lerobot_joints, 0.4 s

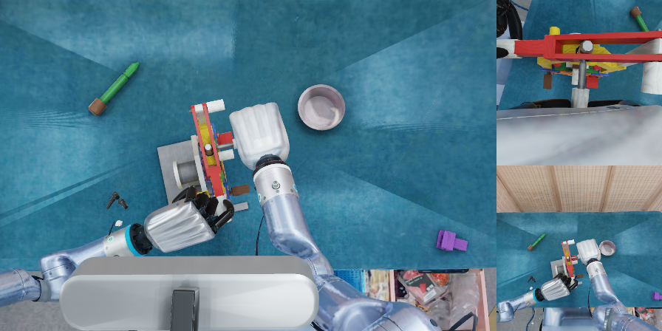R joints 138 -53 -23 -123 26 47 -21, 414 -23 317, -2 36 -93, 95 30 10, 17, tips -14 96 110, -33 108 139, -35 76 91, -47 74 74, -61 70 60. L joints -35 -81 -15 -98 -53 -68 -143, 312 19 286, 38 -62 -68, -5 -75 65, 21, tips 7 96 115, 30 111 144, 31 83 91, 43 84 73, 56 79 58. Camera 235 -33 1152, 16 0 -99, 1 -100 0
{"right_j1.pos": 138.1, "right_j2.pos": -52.8, "right_j3.pos": -23.4, "right_j4.pos": -123.2, "right_j5.pos": 26.0, "right_j6.pos": 47.1, "right_j7.pos": -20.9, "right_grip.pos": 17, "right_thumb_x.pos": -14.1, "right_thumb_y.pos": 95.5, "right_thumb_z.pos": 110.2, "right_index_x.pos": -32.7, "right_index_y.pos": 107.5, "right_index_z.pos": 139.4, "right_middle_x.pos": -34.7, "right_middle_y.pos": 76.3, "right_middle_z.pos": 90.9, "right_ring_x.pos": -47.1, "right_ring_y.pos": 74.2, "right_ring_z.pos": 74.3, "right_little_x.pos": -60.6, "right_little_y.pos": 69.5, "right_little_z.pos": 60.1, "left_j1.pos": -35.0, "left_j2.pos": -80.9, "left_j3.pos": -15.2, "left_j4.pos": -97.6, "left_j5.pos": -53.3, "left_j6.pos": -67.8, "left_j7.pos": -143.1, "left_grip.pos": 21, "left_thumb_x.pos": 7.3, "left_thumb_y.pos": 96.0, "left_thumb_z.pos": 114.9, "left_index_x.pos": 29.6, "left_index_y.pos": 110.6, "left_index_z.pos": 144.1, "left_middle_x.pos": 30.6, "left_middle_y.pos": 83.4, "left_middle_z.pos": 90.8, "left_ring_x.pos": 42.9, "left_ring_y.pos": 84.4, "left_ring_z.pos": 72.6, "left_little_x.pos": 56.4, "left_little_y.pos": 78.9, "left_little_z.pos": 58.2}

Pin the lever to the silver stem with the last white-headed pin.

{"right_j1.pos": 139.1, "right_j2.pos": -53.5, "right_j3.pos": -22.9, "right_j4.pos": -122.4, "right_j5.pos": 27.2, "right_j6.pos": 46.6, "right_j7.pos": -21.3, "right_grip.pos": 0, "right_thumb_x.pos": -14.2, "right_thumb_y.pos": 95.5, "right_thumb_z.pos": 110.5, "right_index_x.pos": -32.7, "right_index_y.pos": 107.5, "right_index_z.pos": 139.4, "right_middle_x.pos": -34.7, "right_middle_y.pos": 76.3, "right_middle_z.pos": 90.9, "right_ring_x.pos": -47.1, "right_ring_y.pos": 74.2, "right_ring_z.pos": 74.3, "right_little_x.pos": -60.5, "right_little_y.pos": 69.5, "right_little_z.pos": 60.0, "left_j1.pos": -35.0, "left_j2.pos": -80.9, "left_j3.pos": -15.2, "left_j4.pos": -97.6, "left_j5.pos": -53.2, "left_j6.pos": -67.9, "left_j7.pos": -143.2, "left_grip.pos": 0, "left_thumb_x.pos": 7.5, "left_thumb_y.pos": 95.7, "left_thumb_z.pos": 115.6, "left_index_x.pos": 29.6, "left_index_y.pos": 110.0, "left_index_z.pos": 143.8, "left_middle_x.pos": 30.6, "left_middle_y.pos": 83.4, "left_middle_z.pos": 90.8, "left_ring_x.pos": 42.9, "left_ring_y.pos": 84.4, "left_ring_z.pos": 72.6, "left_little_x.pos": 56.4, "left_little_y.pos": 78.9, "left_little_z.pos": 58.2}
